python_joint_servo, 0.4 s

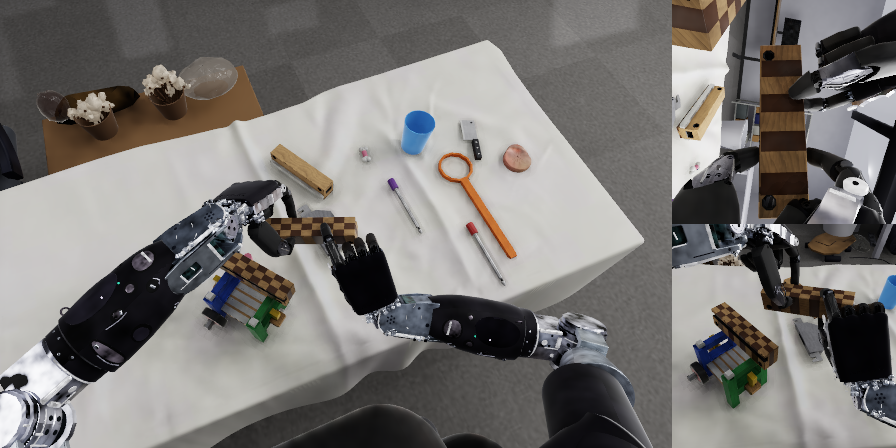R joints -30 -35 48 -112 83 53 -9, 384 -107 178, 100 9 2, -4 16 99, 37, tips 28 11 145, 17 70 142, 2 26 75, -14 30 76, -32 34 79. L joints -89 30 -68 -73 12 35 -32, 412 -61 183, -11 -47 -88, 90 -42 11, 29, tips -15 21 141, -5 74 136, 6 33 70, 22 35 69, 39 39 69. Camera 125 -7 764, 41 -18 -89, -39 -92 1
right.servo_j([-0.521, -0.603, 0.835, -1.948, 1.453, 0.928, -0.152])
right.gripper.move(0.037)
right.move_thumb(0.028, 0.011, 0.145)
right.move_index(0.017, 0.070, 0.142)
right.move_middle(0.002, 0.026, 0.075)
right.move_ring(-0.014, 0.030, 0.076)
right.move_little(-0.032, 0.034, 0.079)
left.servo_j([-1.547, 0.524, -1.188, -1.279, 0.217, 0.606, -0.564])
left.gripper.move(0.029)
left.move_thumb(-0.015, 0.021, 0.141)
left.move_index(-0.005, 0.074, 0.136)
left.move_middle(0.006, 0.033, 0.070)
left.move_ring(0.022, 0.035, 0.069)
left.move_little(0.039, 0.039, 0.069)

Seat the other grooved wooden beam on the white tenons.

right.servo_j([-0.520, -0.603, 0.836, -1.948, 1.453, 0.929, -0.152])
right.gripper.move(0.052)
right.move_thumb(0.028, 0.009, 0.145)
right.move_index(0.017, 0.073, 0.142)
left.servo_j([-1.545, 0.521, -1.188, -1.278, 0.215, 0.598, -0.567])
left.gripper.move(0.000)
